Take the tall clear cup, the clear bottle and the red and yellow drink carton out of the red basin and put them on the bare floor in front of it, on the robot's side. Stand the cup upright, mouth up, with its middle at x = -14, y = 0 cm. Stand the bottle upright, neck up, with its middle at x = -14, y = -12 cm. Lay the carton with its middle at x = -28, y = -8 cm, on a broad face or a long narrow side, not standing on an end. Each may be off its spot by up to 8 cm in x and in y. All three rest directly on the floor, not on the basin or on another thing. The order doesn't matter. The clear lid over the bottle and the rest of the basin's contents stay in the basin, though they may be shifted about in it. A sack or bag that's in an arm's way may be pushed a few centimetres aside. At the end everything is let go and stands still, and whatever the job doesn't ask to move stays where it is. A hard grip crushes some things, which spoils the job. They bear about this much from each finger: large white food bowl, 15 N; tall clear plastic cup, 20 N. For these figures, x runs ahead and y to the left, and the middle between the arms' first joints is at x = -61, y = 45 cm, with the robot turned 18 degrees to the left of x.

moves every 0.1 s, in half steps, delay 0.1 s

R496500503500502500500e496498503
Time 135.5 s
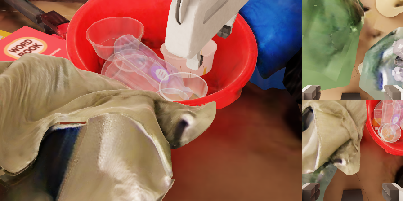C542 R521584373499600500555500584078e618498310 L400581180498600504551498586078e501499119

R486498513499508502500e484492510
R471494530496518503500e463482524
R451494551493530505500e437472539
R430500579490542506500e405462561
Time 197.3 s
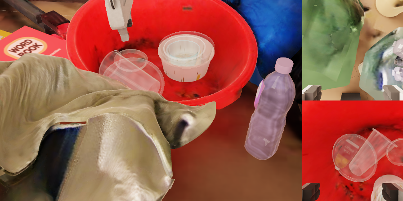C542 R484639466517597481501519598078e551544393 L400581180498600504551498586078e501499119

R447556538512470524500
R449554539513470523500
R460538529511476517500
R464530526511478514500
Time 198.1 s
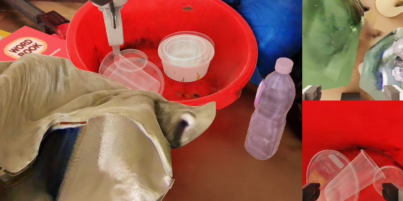C542 R476652473503599490482510598078e549555396 L400581180498600504551498586078e501499119

R472514515509486509500
R473510513509486509500
R475510514508486506500
R476510512508486506500
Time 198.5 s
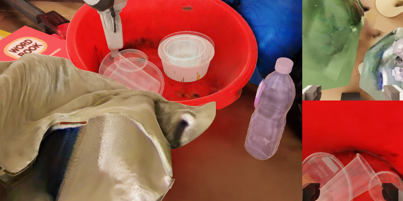C542 R474654475500600492478507597078e549558397 L400581180498600504551498586078e501499119

R477506510508486506500
R478502507506488505500
R482498504505490503500
R483496502505492503500
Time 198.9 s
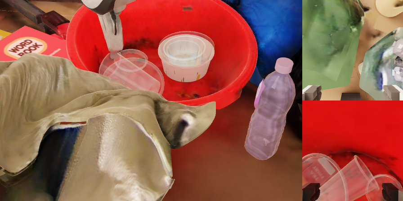C542 R473656476499600493476506597078e549560397 L400581180498600504551498586078e501499119

R485494503505492503500
R483494502505492503500
R486496502504492502500
R491498500
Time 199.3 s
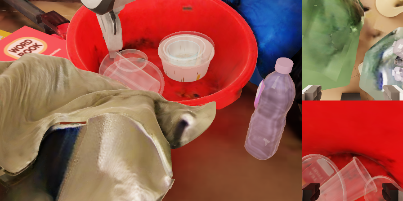C542 R472655476498600495474505596078e549560397 L400581180498600504551498586078e501499119

R496500500
hold
hold
hold
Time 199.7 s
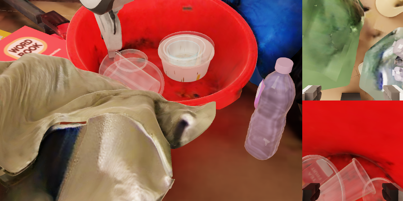C542 R471655476497600495472504596078e549561397 L400581180498600504551498586078e501499119

hold
hold
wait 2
R498524504495502513500
R495546504488502528500
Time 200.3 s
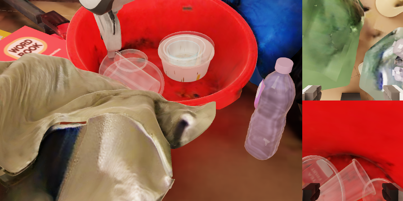C542 R471655476497600495472503596078e549562397 L400581180498600504551498586078e501499119

R495562504482502536500
R496566503477504540500
R497552501482506531500
R492534498489506521500
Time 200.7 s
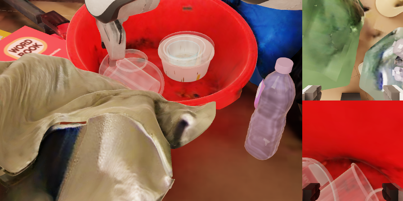C542 R472666477484598489471506596078e552567399 L400581180498600504551498586078e501499119

R491512491492500512500
R492496485492496507500
R500488482491494504500
R507488481491492500500
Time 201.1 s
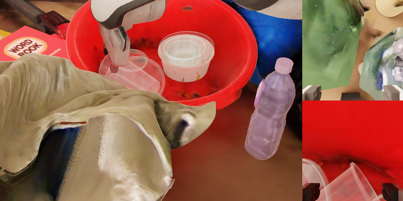C542 R472669477481598488470506595078e553571400 L400581180498600504551498586078e501499119

R514488478490492497500
R519488476490490497500
R529486474489484490500
R540484471488478485500
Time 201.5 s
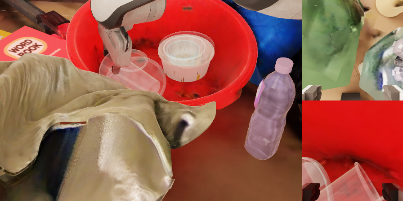C542 R473669475484598485465508593078e553570400 L400581180498600504551498586078e501499119

R550482468487470477500
R556478470487464473500
R556474470487462469500
R553474471488460467500
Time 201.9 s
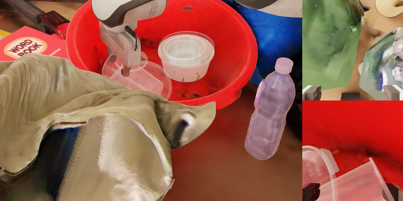C542 R480670471498597478452519586078e552570400 L400581180498600504551498586078e501499119

R550476472488460467500
R549476471489460469500
R549478471486464470495
R550480472482466473495
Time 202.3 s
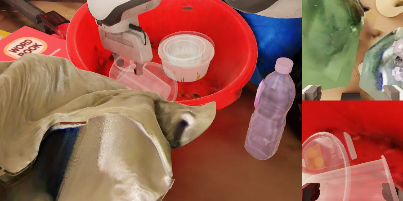C542 R487669468518595474440532573072e550570398 L400581180498600504551498586078e501499119

R552480473480466474492
R551484475480466474492
R545480474481474479492
R539476473484482483500
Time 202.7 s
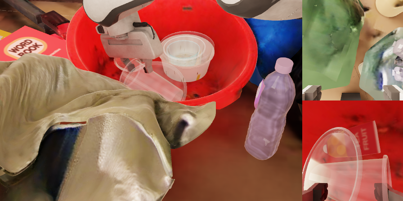C542 R495667464535589470434546559061e548570397 L400581180498600504551498586078e501499119

R536468474487490486500
R536458474489494487500
R537448472489496487495
R540440466489496487495
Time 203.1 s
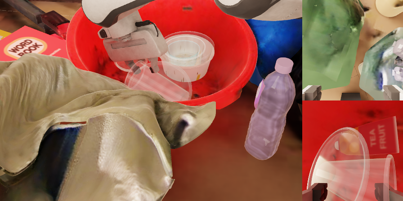C542 R498665462540585467435552555055e548569397 L400581180498600504551498586078e501499119

R544438462490496488500
R549436458489496490500
R555436454490498493500
R560436450492498494500
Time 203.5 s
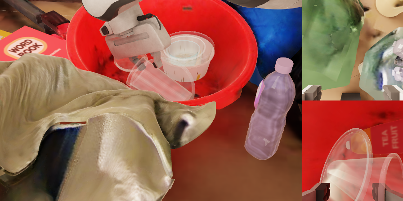C542 R501659460544583466436556553053e549562397 L400581180498600504551498586078e501499119

R564438445496500498500
R563440443501500503500
R567444440506502510500
R569444436510504516500
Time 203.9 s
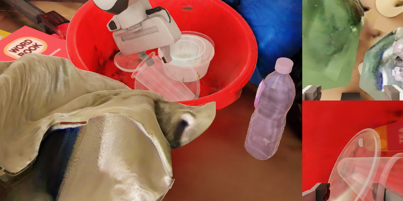C542 R507654457543584467434554552053e554550397 L400581180498600504551498586078e501499119

R574452435514504521495
R580460433518506525495
R585470431521506529492
R587480428525506531500
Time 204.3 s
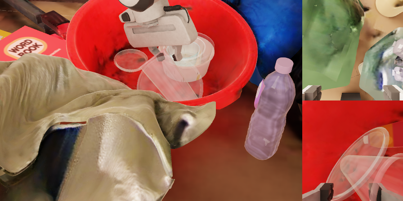C542 R514651456530592476428539557045e564535394 L400581180498600504551498586078e501499119

R589486427523506530492
R588490426522506527494
R583490430519506521495
R574490435512504515500
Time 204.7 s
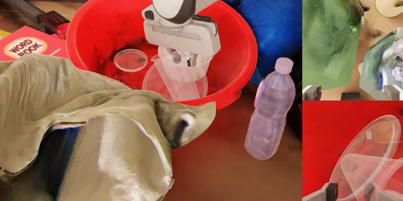C542 R524652452514598488424518563033e573524390 L400581180498600504551498586078e501499119

R562490440511504510500
R547488448506502505500
R540488453504502505495
R538486457504502505495
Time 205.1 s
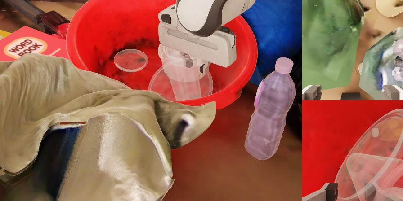C542 R529653449508599493424511564031e577520388 L400581180498600504551498586078e501499119

R541488460505502503495
R543488459505502503500
R545488460504502502500
R545488460504504502500
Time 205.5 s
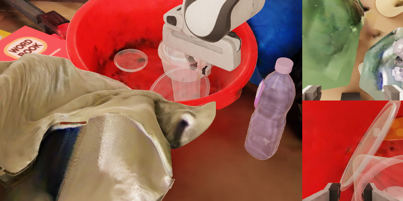C542 R531653448505600495424507565026e579519388 L400581180498600504551498586078e501499119

R540488462
R534486464
R529486465
R526484466
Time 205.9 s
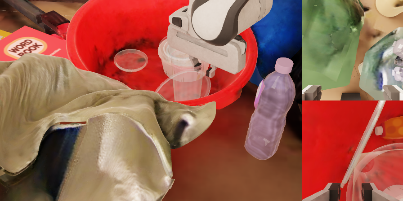C542 R532654447503600496424505565026e580518387 L400581180498600504551498586078e501499119

R525484468
R525484468
R525486468
R520492470
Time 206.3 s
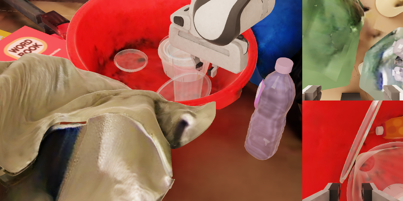C542 R534652446504600497425505566026e580516386 L400581180498600504551498586078e501499119

R513498475
R504504484
R496506494
R493506501
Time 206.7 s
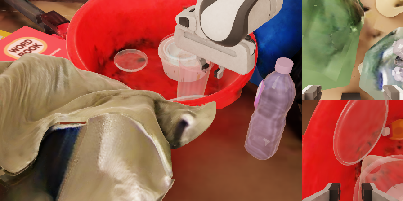C542 R537651442505600497425506566026e581514383 L400581180498600504551498586078e501499119

R494506504
R495506504
R495506504
R495506504
R495506504
R497506505
R497506505
R497506505
R494506508506500510500
R490506511512500515500
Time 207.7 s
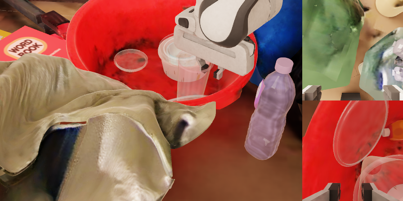C542 R536651443504600497425505566026e581514384 L400581180498600504551498586078e501499119

R490506511518500523500
R495506504519500523500
R502506496512502515482
R508504493507502508482
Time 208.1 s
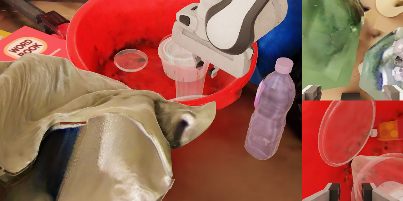C542 R533652446492599507425490566012e582515385 L400581180498600504551498586078e501499119

R507500490
R507498490
R507498490
R509498491
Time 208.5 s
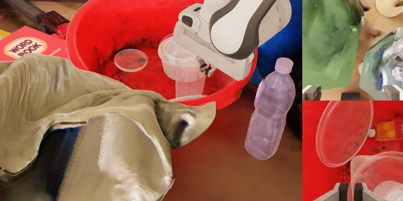C542 R533652445491599508426488566007e583516385 L400581180498600504551498586078e501499119

R504472497499500497500
R497444501496500495500
R491414504493498492500
R486390509489498490500
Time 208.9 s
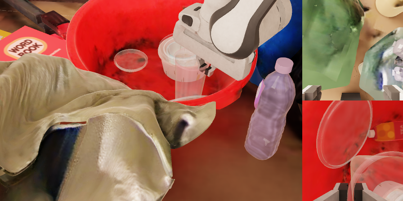C542 R532650445491599506426489566007e584514383 L400581180498600504551498586078e501499119

R480370512487494486500
R474362511483490485500
R465356507478486482500
R458354503473484482500
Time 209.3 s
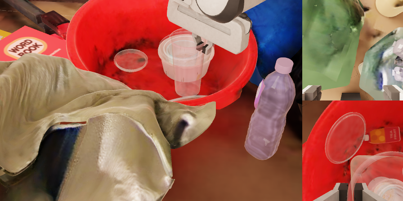C542 R529632447499600500424500565007e584508376 L400581180498600504551498586078e501499119

R453352500469484482500
R450352501468482484500
R460394500476486490500
R468436497483490498500
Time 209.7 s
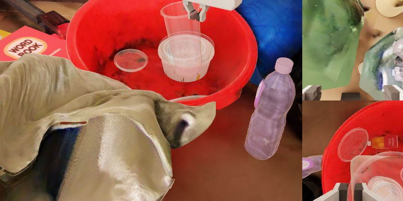C542 R524612449511599489421516559007e582504371 L400581180498600504551498586078e501499119

R479472489487494503500
R485488486488496505500
R485490486488496505500
R485490486490496506500
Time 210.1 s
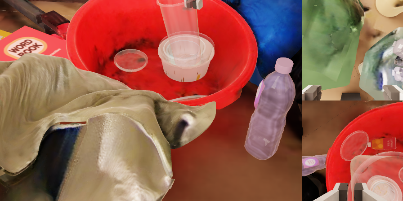C542 R523610449512598487421518558007e582504371 L400581180498600504551498586078e501499119

R487490491492496503500
R489490495
R494492499
R497496501
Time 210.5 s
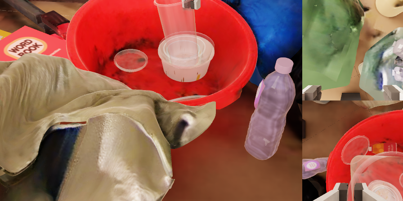C542 R521609447511598483419519556007e581504371 L400581180498600504551498586078e501499119

hold
R504502502
hold
hold
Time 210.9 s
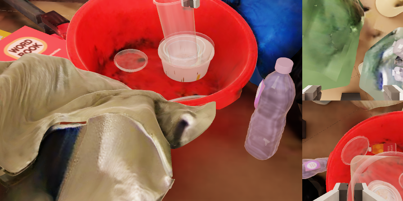C542 R522609448511598483419519556007e581504371 L400581180498600504551498586078e501499119

hold
hold
R490472475488490496500
R484442449478480491500
R495436430480480492500
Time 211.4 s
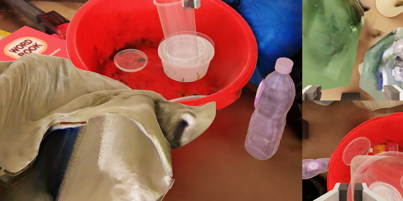C542 R521607445514597478418523552007e581504370 L400581180498600504551498586078e501499119

R509440421487484495500
R527454426495490497500
R550472420502494496500
R567486413505498498500
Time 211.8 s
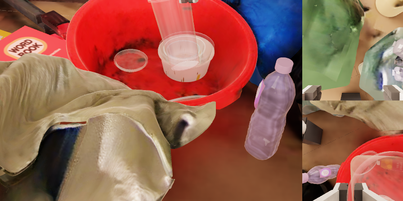C542 R520599436516594471414528544007e580501364 L400581180498600504551498586078e501499119

R579494408508500497500
R572498427512500499500
R573506428514500498500
R573514423515500501500
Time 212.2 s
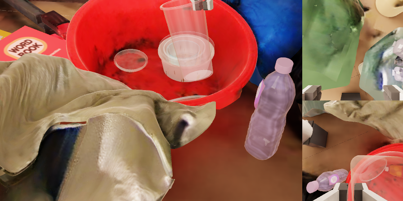C542 R527599425515595471414527543007e580496351 L400581180498600504551498586078e501499119

R578520419515502501500
R582534419515502501500
R583542421517502502500
R579548426517502502500
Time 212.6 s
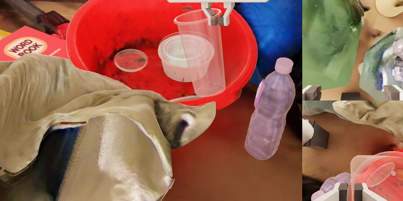C542 R534602415512596474413523543007e579493338 L400581180498600504551498586078e501499119

R573560432517502502500
R566568437519502503500
R562576440519502503500
R551556454515502501500
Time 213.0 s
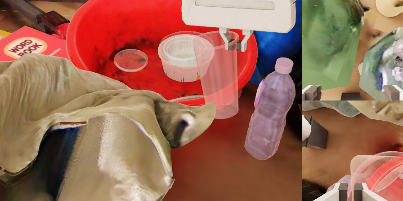C542 R541612407509597479412518545007e579492331 L400581180498600504551498586078e501499119

R549558458515500501500
R546562463516500504500
R548574459518500505500
R542560466512500502500
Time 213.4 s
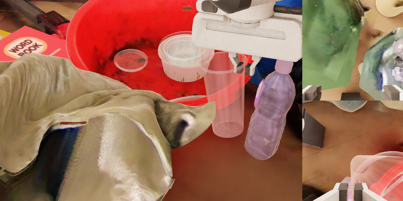C542 R546621402506599484412513546007e579492330 L400581180498600504551498586078e501499119

R538568466512500504500
R532578469512502506500
R528584472513502509500
R526598471512502511500
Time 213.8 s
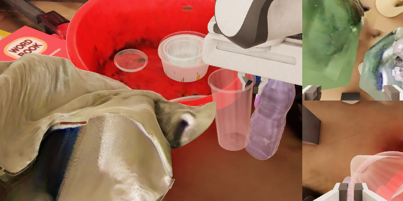C542 R550630399504600491412507547007e580492334 L400581180498600504551498586078e501499119

R524606472512500511500
R519596476509500509500
R514592478508502511500
R507584481506502514500
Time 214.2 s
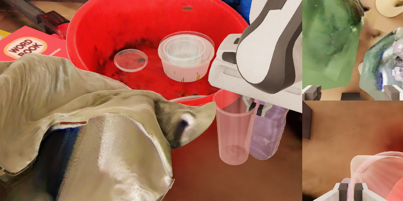C542 R553642397500600499411501546007e580495348 L400581180498600504551498586078e501499119

R503576481507502513500
R497566476505502512500
R490548477503500508500
R488538480502500505500
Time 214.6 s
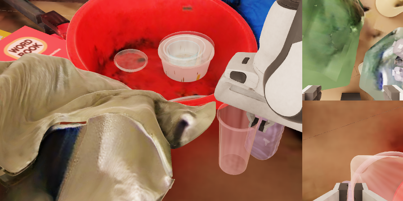C542 R555652396496600502412495547007e578500362 L400581180498600504551498586078e501499119

R489528486502500505500
R491526491504502506500
R490526493504502506500
R490522493
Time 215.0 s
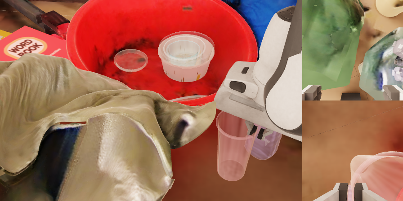C542 R555655395494600504412493546007e574503367 L400581180498600504551498586078e501499119

R491524491
R490524493
R488524492
R488520492
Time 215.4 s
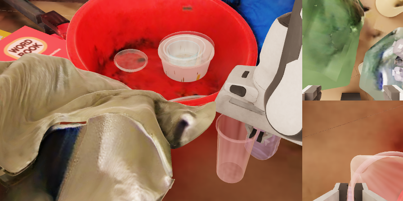C542 R555657395494600504412493546007e572505370 L400581180498600504551498586078e501499119

R488516492
R490510493
R490508493
R493506492
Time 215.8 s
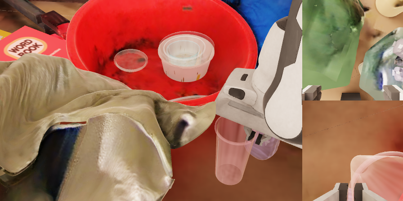C542 R554658395493600504412492546007e571507371 L400581180498600504551498586078e501499119

R495504493
R496502495
hold
hold
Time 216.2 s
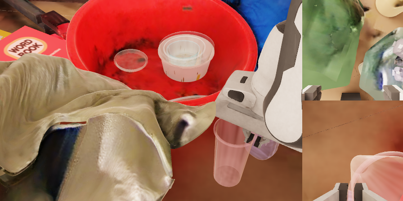C542 R554659394493600504412492547007e570508372 L400581180498600504551498586078e501499119

hold
R498498499500500500523
R498498499500500500523
R498498499500498500512
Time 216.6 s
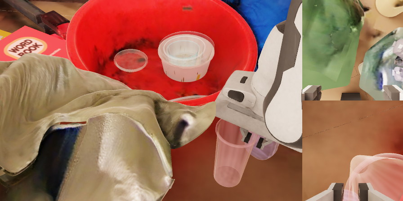C542 R554659394493600504412492547031e570508372 L400581180498600504551498586078e501499119

hold
hold
hold
hold
